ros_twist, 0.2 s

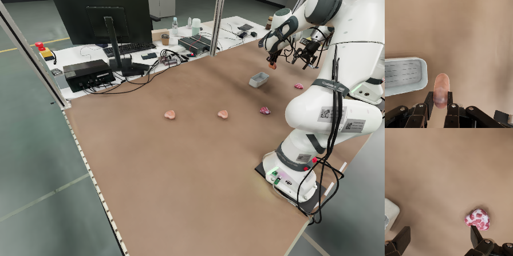R 366 -228 123, -1 40 -92, -76 -60 -26, 88. L 476 -58 153, 1 -47 -88, 1 -88 47, 23. Camera -2 1097 673, 48 -46 -75, -63 -78 8

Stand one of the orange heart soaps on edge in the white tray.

right_twist: {linear: {x: -0.098, y: 0.019, z: -0.029}, angular: {x: -0.30, y: -0.21, z: 0.55}}
right_gripper: {position: 0.088}
left_twist: {linear: {x: 0.012, y: 0.115, z: -0.004}, angular: {x: 0.27, y: 0.01, z: 0.03}}
left_gripper: {position: 0.000}
